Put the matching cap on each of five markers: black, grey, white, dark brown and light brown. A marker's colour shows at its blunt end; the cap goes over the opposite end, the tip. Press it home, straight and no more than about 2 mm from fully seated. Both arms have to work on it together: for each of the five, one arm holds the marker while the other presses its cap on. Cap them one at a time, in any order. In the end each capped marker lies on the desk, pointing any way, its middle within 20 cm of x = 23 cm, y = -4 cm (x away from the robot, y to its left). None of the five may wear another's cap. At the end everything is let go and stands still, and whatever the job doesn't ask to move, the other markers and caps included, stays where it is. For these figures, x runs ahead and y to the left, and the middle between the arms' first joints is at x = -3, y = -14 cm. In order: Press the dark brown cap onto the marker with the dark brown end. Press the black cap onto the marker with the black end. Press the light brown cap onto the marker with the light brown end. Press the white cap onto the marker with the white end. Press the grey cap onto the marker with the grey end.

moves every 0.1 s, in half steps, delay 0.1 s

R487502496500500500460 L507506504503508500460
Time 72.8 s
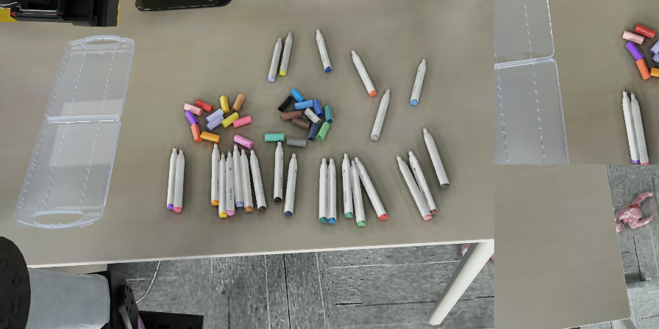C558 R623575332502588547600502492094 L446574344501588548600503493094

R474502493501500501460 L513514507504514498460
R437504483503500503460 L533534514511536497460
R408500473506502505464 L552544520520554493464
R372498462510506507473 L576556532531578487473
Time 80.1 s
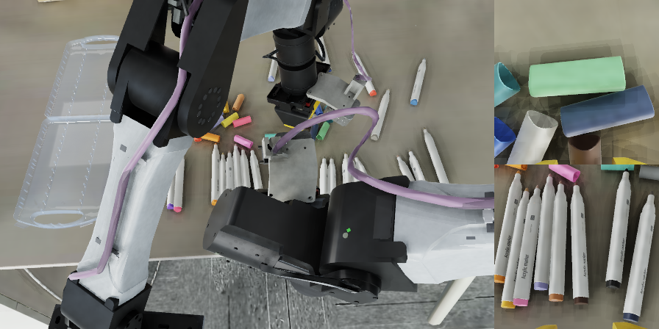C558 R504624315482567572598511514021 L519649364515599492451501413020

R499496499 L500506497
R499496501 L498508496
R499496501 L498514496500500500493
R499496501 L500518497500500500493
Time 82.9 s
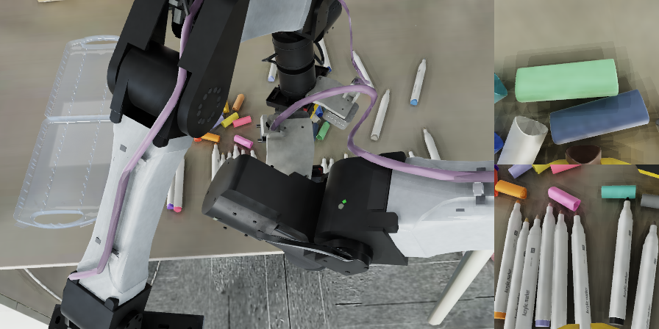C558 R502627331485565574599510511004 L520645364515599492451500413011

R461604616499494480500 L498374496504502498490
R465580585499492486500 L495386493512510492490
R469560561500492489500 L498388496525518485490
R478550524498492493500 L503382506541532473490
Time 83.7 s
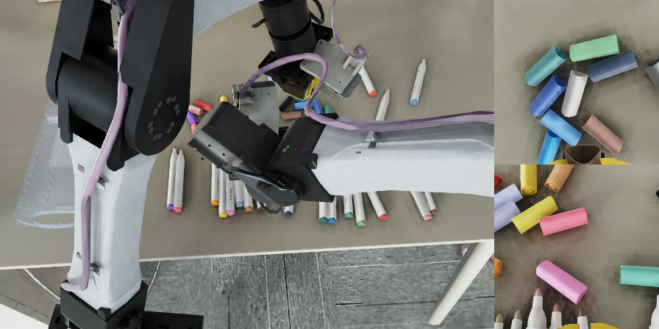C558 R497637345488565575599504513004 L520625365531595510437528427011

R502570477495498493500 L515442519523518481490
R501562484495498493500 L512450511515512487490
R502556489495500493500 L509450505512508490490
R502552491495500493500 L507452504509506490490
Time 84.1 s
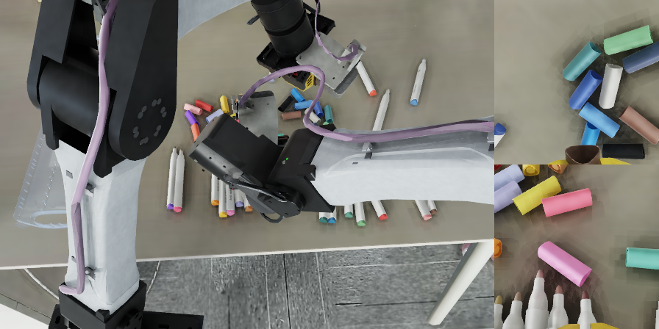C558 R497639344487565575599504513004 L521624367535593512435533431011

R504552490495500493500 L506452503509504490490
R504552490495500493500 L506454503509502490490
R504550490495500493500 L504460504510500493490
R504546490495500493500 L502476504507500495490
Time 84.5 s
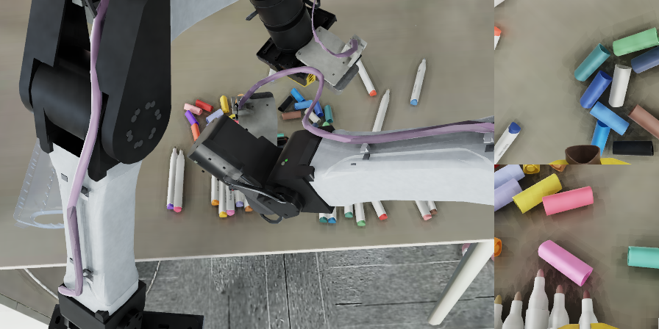C558 R497642344488566574599503514004 L522619367538591515435538434011

R504530493 L502494504
R501510496 L500506503
L500506503
R499496501 L500506503
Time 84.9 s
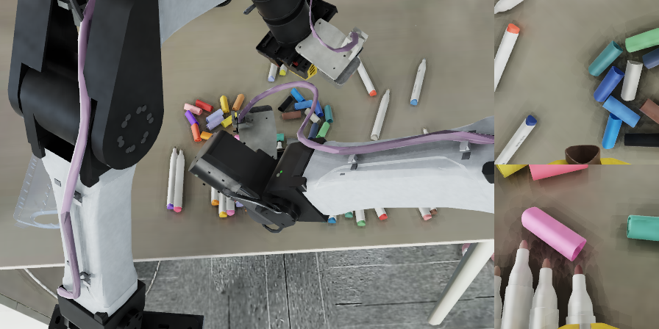C558 R497646343490567573599500514004 L522618367539590516436540435011

R499496501 L500506503
R500496500 L500506503
R500496500 L500506503
L500506500
R500496500 L500508500
R500496500 L500508500
R500496500 L500508500
R500496500 L499508499
R499504501 L500508500
R499512501 L499506499
R497516503 L499506499
R499522501
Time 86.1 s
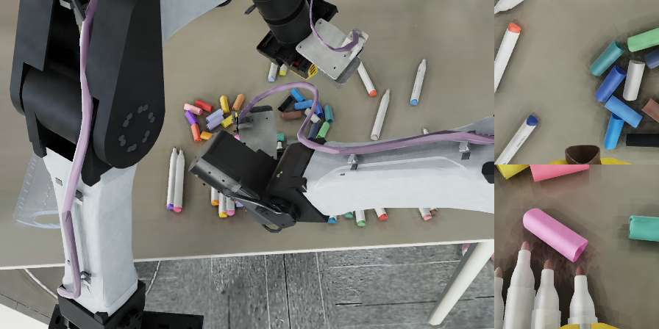C558 R497646343489567574599502513004 L522618367539590516436540435011

R499522501
R501522501
R504520496
R507516493
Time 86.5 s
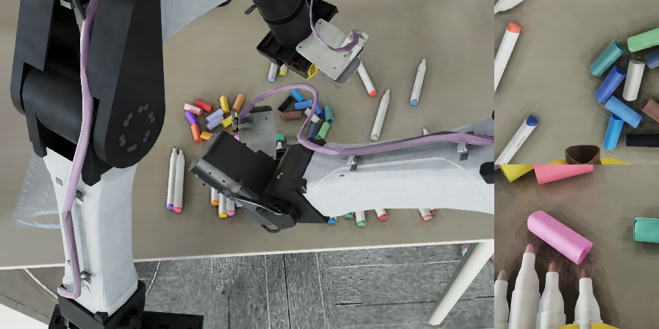C558 R497646343488566574599503513004 L522618367539591516436540435011

R512516481
R517516470
R522516452497498494500
R523516440493498493500
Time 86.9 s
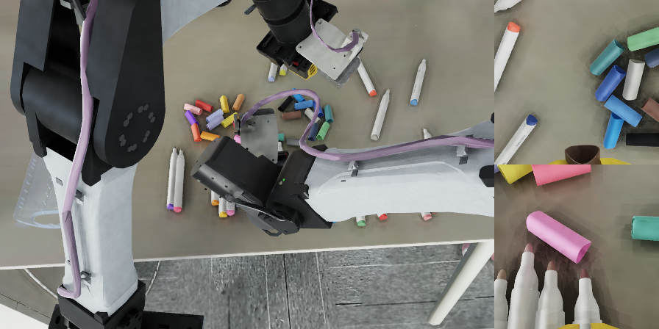C558 R498647340488564576599504513004 L522618367539591516436540435011

R521514433493498493500
R521514433493498493500
R524514432493498493500
R525514434493500493500
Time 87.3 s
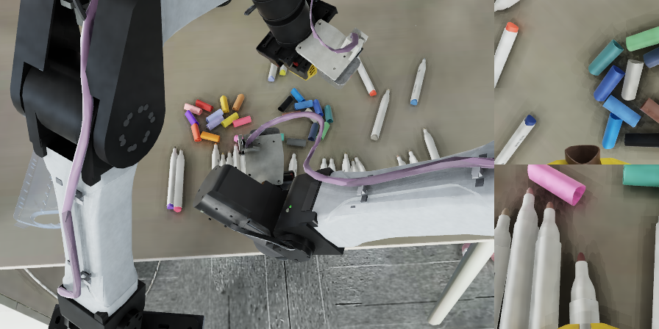C558 R499647332487564576599504514004 L522618367539591516436539434011

R525516434493500493500
R526514437493500490500
R527514444493500490500
R526514451493500490500
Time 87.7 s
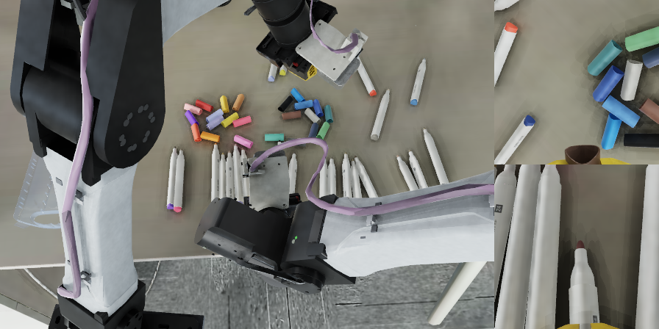C558 R500647323486564576599505514004 L522618367539591516436539434011

R524514465493500490500
R522514474493500490500
R519506485493500490500
R519498491493498490500
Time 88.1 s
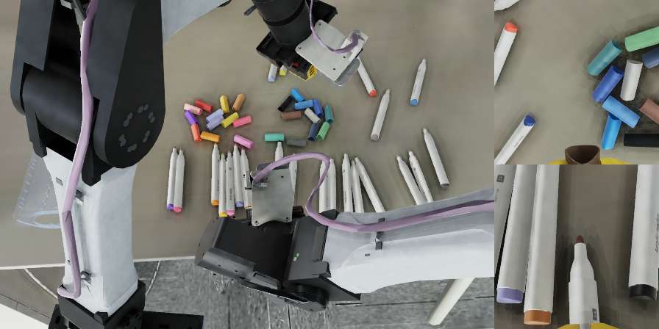C558 R500647321487564576599505513004 L522618367539591516436539434011

R508496491493498490527
R495498493493498490527
R493504496495498493516
R487510499
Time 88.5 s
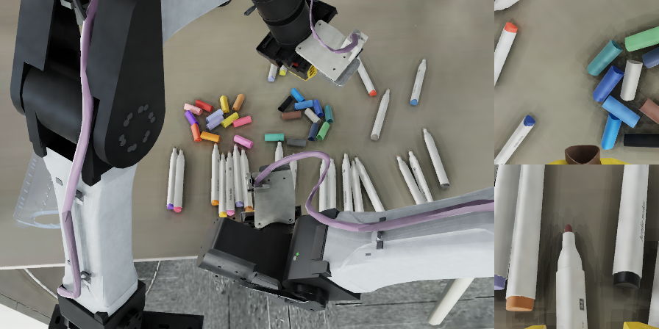C558 R501646320489566574599502513029 L522618367539591516436539434011

R494526497
R497536497
R497530497
R497520497
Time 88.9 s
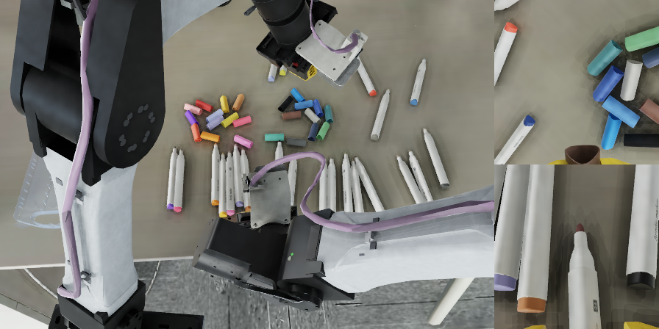C558 R501649320489566574599501513029 L522618367539591516436539434011

R499512499
R499512499
R500512500
R501508499
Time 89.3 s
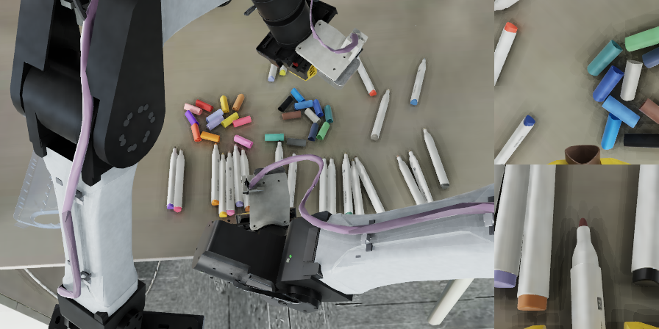C558 R500649320489566574599502514029 L522618367539591516436539434011

R500508500
R500508500
R500506500
R501506499
R501506499
R501508499
R501506499
R503506497
R503506497
R504504498499500499470
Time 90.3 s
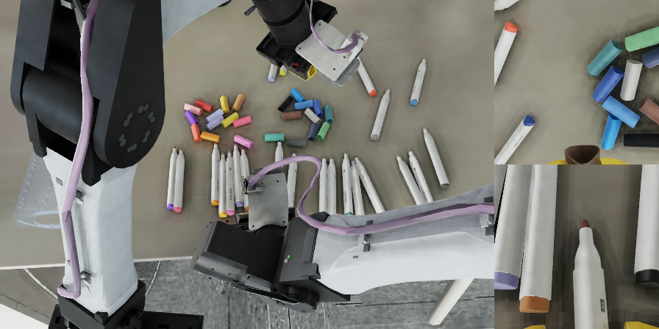C558 R500649320489566574599501513030 L522618367539591516436539434011

R507502498499500499470
R507500498499500499486
R507500498499500499489
R506486497499500499489
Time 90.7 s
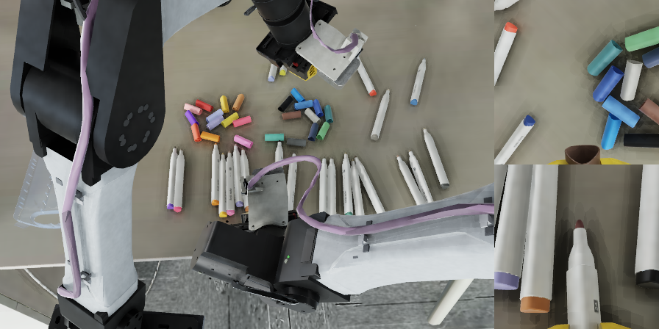C558 R500649320489566574599501514011 L522618367539591516436539434011

R507470495499500499489
R507438493
R508408488
R508384486
R502362489505502507490
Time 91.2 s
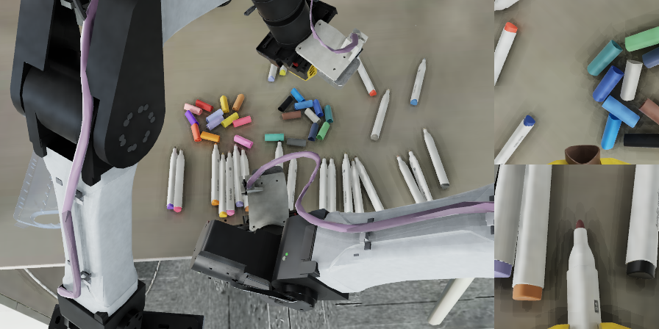C558 R502646317493570571599495515011 L522618367539591516436539434011

R509366502506498517490
R520382513508494521490
R551410530507482525490
R567430545507472531490
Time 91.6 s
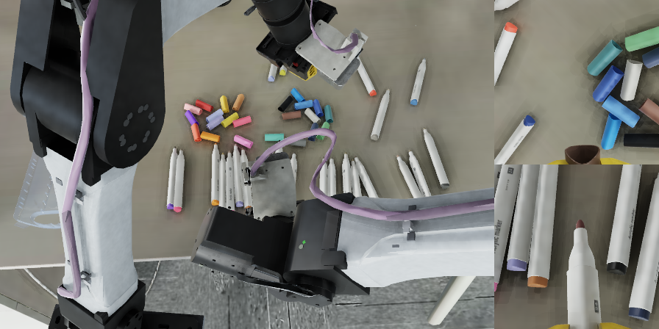C558 R508638317486572568598500521011 L522618367539591516436539434011

R578434563505460539490
R568424571505452551490 L500500500
R556412573504442558490 L504506493505500494490
R550410567505436559490 L505512486509500490490
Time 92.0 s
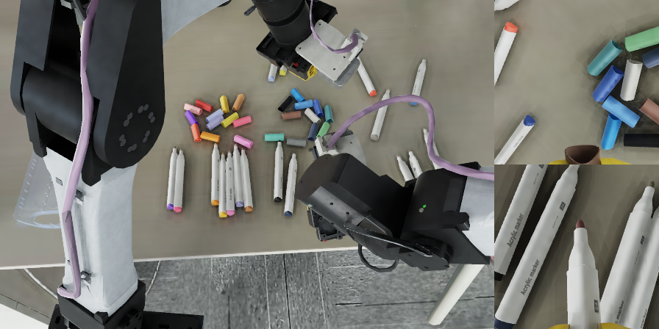C558 R529638327465575557592517534011 L521621366539591516436539434011

R545412560507432555490 L510514474518500481490
R545420549507430552490 L520502478529500472490
R533426533507436542490 L534494477539502463490
R523430519510442536490 L544492481545502457490
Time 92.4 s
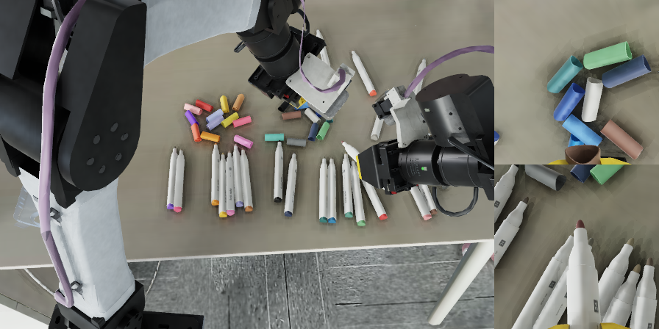C558 R542635338440569541578538550011 L519628357544587522439548436011

R503436503513454528490 L548488487542502457490
R491442498514466521490 L549480494541502459490
R486446501516478515490 L552468502535502465490
R486450506517486511490 L552462502530500470490
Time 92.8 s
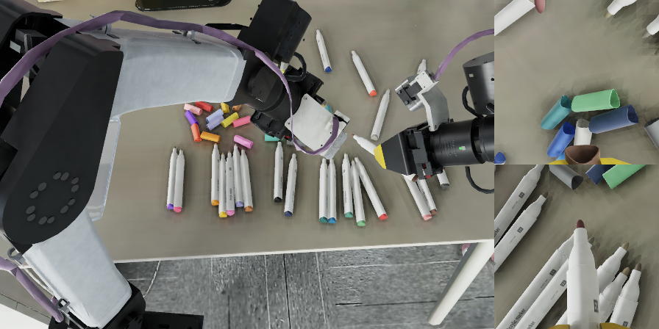C558 R542633336429564530566546560011 L523632352555577532446563444011

R491454513517492508490 L546458507523500478490
R494456516516496506490 L534462510518498484490
R494456519516498506490 L520466513512498490490
R496460516514500505490 L513474512510498493490
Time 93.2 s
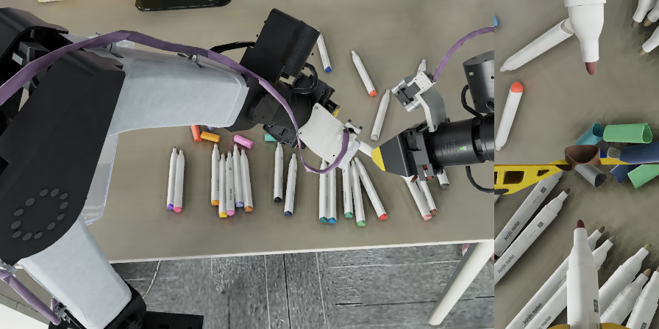C558 R541631336427562529563545563011 L527630351560572536449568447011

R499468513513500504490 L510476509508498494490
R500474508510502504490 L509476508508500494490
R499484507506502503490 L509478508508500494490
R499492504 L509478508508500494490
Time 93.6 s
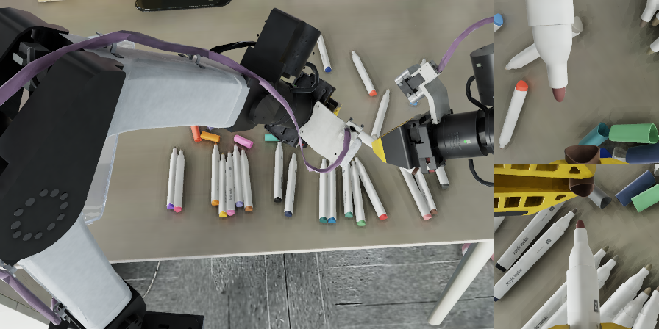C558 R541627337426559531562544565011 L527630352560571536450569448011

L507480507507500495490
L506486505
L503492503
L501496501
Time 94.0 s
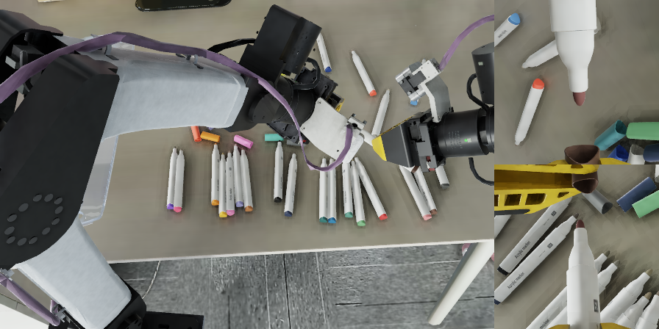C558 R541627337426559532562543565011 L528628352561569538451571450011

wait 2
L501498499
L501496496
L501496493
L500496492
L498502493
